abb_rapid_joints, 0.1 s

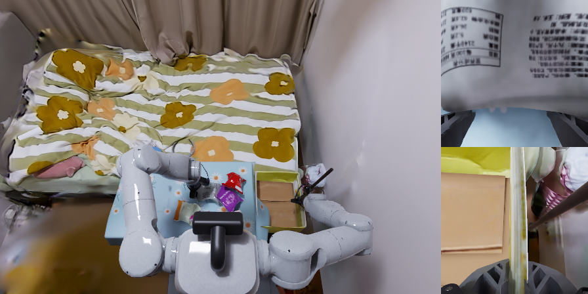R joints -48 -26 -8 -71 96 8 -7, 373 -435 -59, 43 -1 -90, -2 -100 0, 8. L joints -7 -75 63 -85 -70 22 -18, 385 127 21, 0 -5 -100, -100 2 0, 61. Camera -102 -13 1311, 50 1 -86, 2 -100 0
T_ROB_R: MoveAbsJ [-47.9,-25.6,-7.7,-71.4,95.8,8.3,-7.2], vmax, fine, tool0;
T_ROB_R: g_MoveTo 8.1;
T_ROB_L: MoveAbsJ [-6.8,-75.0,62.6,-85.2,-69.9,22.0,-18.3], vmax, fine, tool0;
T_ROB_L: g_MoveTo 61.3;

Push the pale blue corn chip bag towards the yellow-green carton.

T_ROB_R: g_MoveTo 0.0;
T_ROB_L: MoveAbsJ [-6.4,-75.6,62.1,-85.0,-70.4,22.4,-18.1], vmax, fine, tool0;
T_ROB_L: g_MoveTo 62.5;
